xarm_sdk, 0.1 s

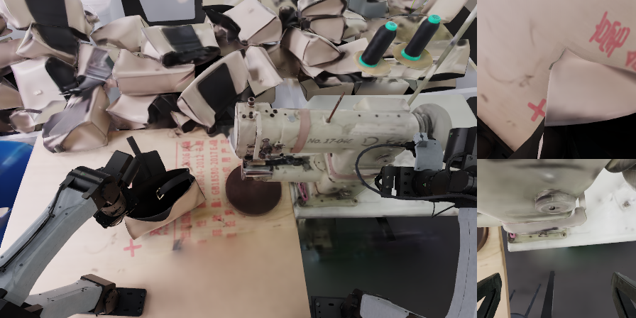R 276 -384 297, 45 0 -89, 0 -100 0, 98. L 217 320 136, 10 22 -97, 77 -64 -7, 15. Camera -1 -2 867, 48 0 -87, 5 -100 3
right.set_servo_cartesian([276.1, -383.8, 296.7, 179.7, -27.0, 0.0])
right.set_gripper_position(850)
left.set_servo_cartesian([216.8, 319.8, 135.8, -176.0, -13.5, 49.3])
left.set_gripper_position(130)

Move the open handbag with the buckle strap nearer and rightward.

right.set_servo_cartesian([276.1, -383.8, 296.8, 179.7, -27.0, -0.1])
left.set_servo_cartesian([229.6, 315.6, 149.2, -178.9, -14.4, 50.1])
left.set_gripper_position(80)
